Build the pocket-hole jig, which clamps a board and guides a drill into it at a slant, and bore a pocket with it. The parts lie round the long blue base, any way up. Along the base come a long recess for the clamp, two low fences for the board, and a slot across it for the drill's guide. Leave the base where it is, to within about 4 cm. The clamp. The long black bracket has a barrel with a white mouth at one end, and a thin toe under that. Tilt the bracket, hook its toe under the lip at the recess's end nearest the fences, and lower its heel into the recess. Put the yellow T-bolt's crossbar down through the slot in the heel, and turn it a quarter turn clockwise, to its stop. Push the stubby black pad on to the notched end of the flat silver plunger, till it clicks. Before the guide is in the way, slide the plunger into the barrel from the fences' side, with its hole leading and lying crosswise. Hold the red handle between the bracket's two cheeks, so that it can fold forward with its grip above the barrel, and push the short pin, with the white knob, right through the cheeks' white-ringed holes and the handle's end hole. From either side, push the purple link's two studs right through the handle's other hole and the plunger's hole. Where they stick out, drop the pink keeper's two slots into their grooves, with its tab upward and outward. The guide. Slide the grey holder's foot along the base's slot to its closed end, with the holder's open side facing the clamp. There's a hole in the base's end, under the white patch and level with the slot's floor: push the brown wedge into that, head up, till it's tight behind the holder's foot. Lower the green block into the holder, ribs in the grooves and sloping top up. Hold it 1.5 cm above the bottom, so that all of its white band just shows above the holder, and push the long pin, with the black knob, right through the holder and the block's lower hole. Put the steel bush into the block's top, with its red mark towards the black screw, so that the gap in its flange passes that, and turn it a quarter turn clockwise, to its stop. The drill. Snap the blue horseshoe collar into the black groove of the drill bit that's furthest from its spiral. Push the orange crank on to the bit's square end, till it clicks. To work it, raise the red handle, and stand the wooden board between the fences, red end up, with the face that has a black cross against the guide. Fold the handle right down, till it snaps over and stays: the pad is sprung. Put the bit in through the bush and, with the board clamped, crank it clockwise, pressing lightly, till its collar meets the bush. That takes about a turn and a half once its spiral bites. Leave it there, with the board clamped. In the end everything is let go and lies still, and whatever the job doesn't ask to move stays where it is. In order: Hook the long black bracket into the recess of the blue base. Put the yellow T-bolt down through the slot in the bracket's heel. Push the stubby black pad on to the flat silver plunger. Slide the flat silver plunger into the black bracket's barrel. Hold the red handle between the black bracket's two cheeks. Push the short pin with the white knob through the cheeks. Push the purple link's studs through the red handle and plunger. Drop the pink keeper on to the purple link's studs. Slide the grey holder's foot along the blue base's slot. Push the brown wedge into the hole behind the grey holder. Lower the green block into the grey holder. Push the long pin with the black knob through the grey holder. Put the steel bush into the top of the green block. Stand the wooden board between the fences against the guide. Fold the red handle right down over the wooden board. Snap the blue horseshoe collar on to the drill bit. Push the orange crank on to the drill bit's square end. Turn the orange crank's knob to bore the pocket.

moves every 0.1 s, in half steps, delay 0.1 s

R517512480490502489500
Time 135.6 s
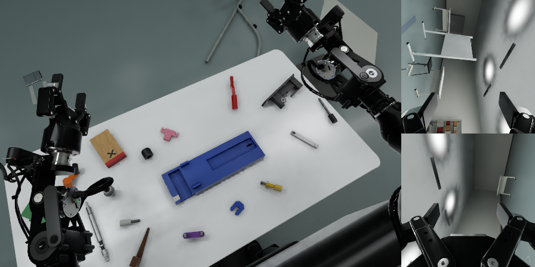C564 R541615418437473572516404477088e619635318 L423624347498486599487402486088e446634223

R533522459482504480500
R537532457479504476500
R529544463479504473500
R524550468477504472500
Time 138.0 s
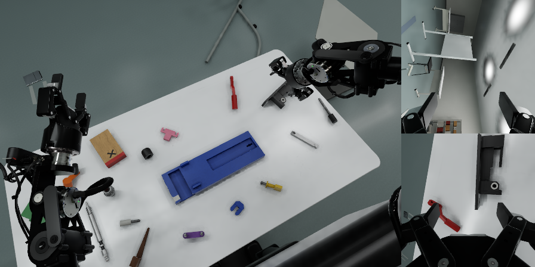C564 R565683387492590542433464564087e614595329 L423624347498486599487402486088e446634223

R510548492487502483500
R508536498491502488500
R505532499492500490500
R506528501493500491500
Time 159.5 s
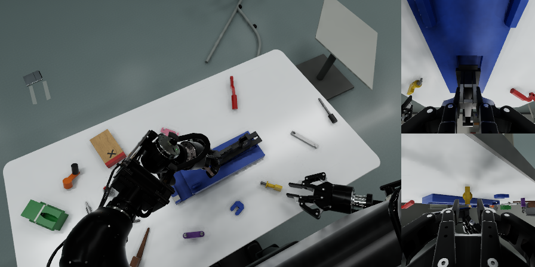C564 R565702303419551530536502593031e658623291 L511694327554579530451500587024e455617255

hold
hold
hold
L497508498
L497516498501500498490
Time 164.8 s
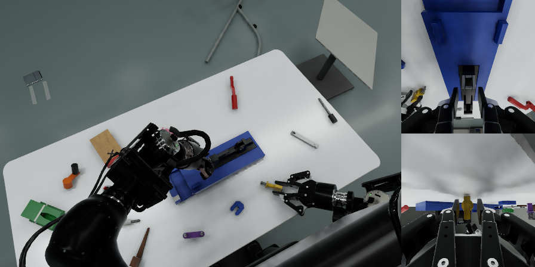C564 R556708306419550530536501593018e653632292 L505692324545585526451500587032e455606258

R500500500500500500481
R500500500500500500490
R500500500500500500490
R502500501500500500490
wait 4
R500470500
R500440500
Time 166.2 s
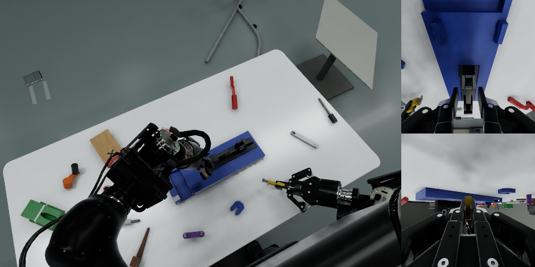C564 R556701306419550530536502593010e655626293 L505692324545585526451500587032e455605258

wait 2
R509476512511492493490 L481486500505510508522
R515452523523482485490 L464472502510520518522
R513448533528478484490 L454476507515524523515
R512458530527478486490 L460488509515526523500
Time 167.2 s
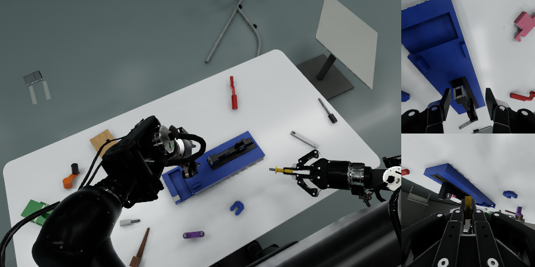C564 R561688315423558526508468594010e657610299 L492688326530591527484477596054e456595259

R506476525527474486490 L464502506508526521500
R505476526527474486490 L464502506507526523500e521474512
R504478525525476485490 L463504508507526523500e524470514
R504480525525476485490 L463502508507528523500
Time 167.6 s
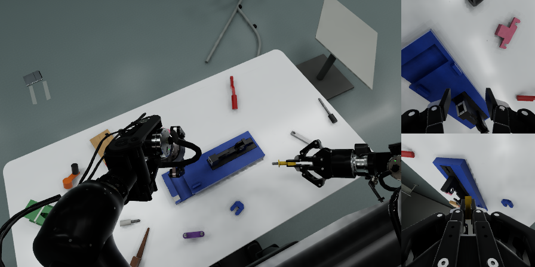C564 R562684320425562523487451586010e657603300 L485689327521594527507471595054e458591260

R501480522526474488490 L462502510506528525500
R501482522526474488490 L463504508505528524500
R501484522524474486490 L465504507505528524500
R502484524524472486490 L463504508505528524500e525484513
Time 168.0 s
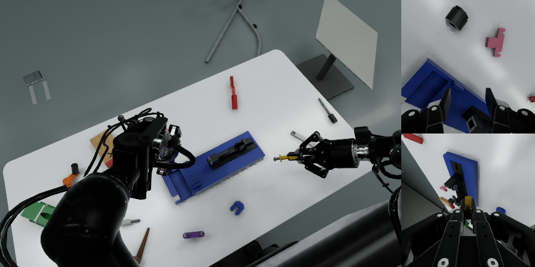C564 R563681323427565520466440572010e657599301 L477690328510595528531470590054e462588262

R500484523523472488490 L465504507503528523500e529484515
R500486523523474488490 L461504507502528524500
R498488520525472489490 L463506508500528523500
R498488520525472489490 L464506506500528523500
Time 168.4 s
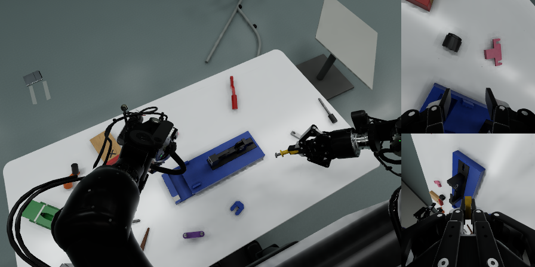C564 R563679327429568516447433552010e656597301 L470692329500596528554476581054e466587265

R498488520523472488490 L464508506500528523500
R496488519523472488490 L464508506498528522500
R496490519522472490490 L464512506497528521500
R493492517522470490490 L462516505496526523500
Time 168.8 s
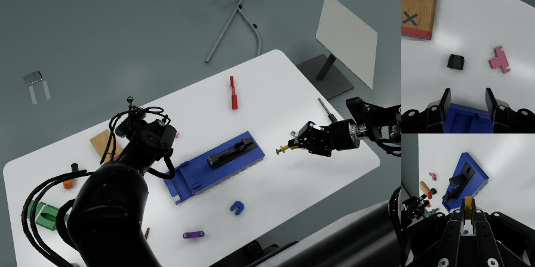C564 R563677331432572513433431528010e655597302 L462693331490595528573487567054e469589267

R493494517522470490490 L463530508496526523500
R491492515521470492490 L462542513495526520500
R491494515521470492490 L478532506496514511500
R491494515521470492490 L493514500
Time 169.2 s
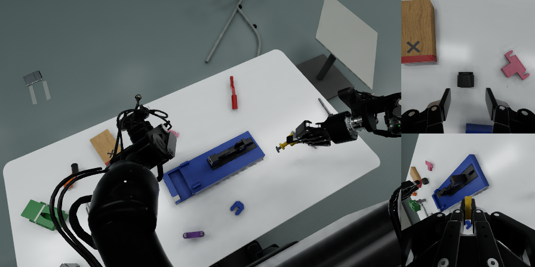C564 R562676334435575510425434502010e654599305 L456699333482594528584500555054e471593269

R492496514520470491490
R492496514520470491490
R490496513520468493490
R488498512520468493490 Le487506495
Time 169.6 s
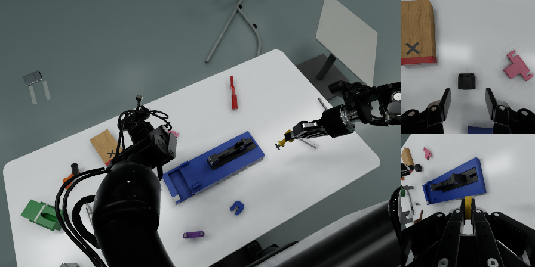C564 R561676336438578506423441475010e652601307 L456699333482594528584500555054e471594269

R486498512520468493490 Le487506495
R486498512518468492490
R487498511517468494490
R485498510517466494490
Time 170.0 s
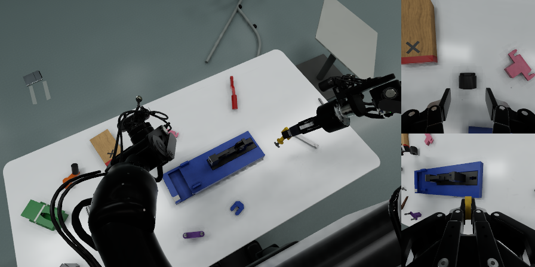C564 R559676338442581503429451450010e649603311 L456699332482594527583500555054e470595268

R483500509517466494490
R482500510516468496490
R483502509516468496490
R483504509516466496490
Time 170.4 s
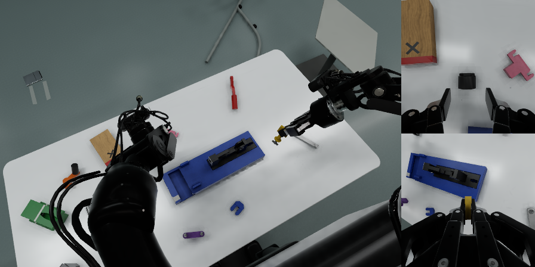C564 R557677340445584500442462428010e645606314 L456699333482594528584500555054e470595268

R483504506516466496490
R483506506514466496490e472490523
R482508503514466496490e469484526
R484508507515466495490
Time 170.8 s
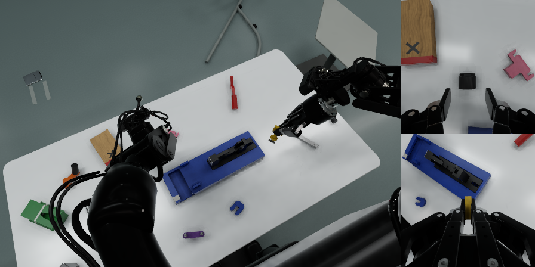C564 R554678342448586496461472412010e640606318 L456699333482594528584500555054e470595268

R481510505515464495490
R480510507514466496490
R479512504514466496490
R479514504514464496490e459480522
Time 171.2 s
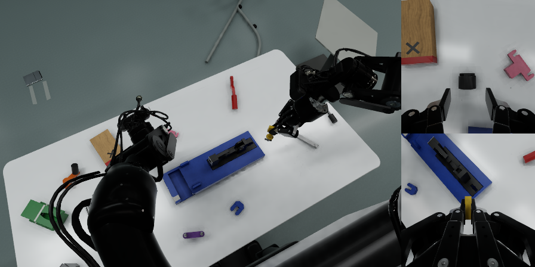C564 R551680343453588493484483403010e633605322 L456699333482594528584500555054e470595268

R477514503514464496490e456478523
R482516508514464496490 Le491504495
R477518503513464498490 Le491504495
R477520503511464497490
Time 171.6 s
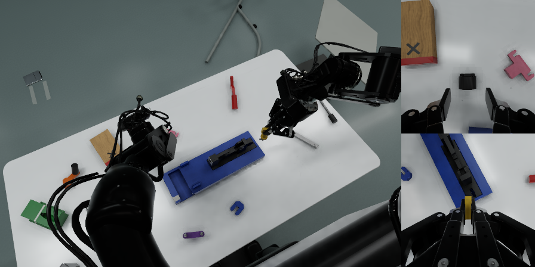C564 R546683344456589489510493401010e625602326 L455699333482594528584500555054e469595268

R474522501511464497490e443482517
R473524503511466497490e437468516
R486516504509478496490
R492514502505486499490
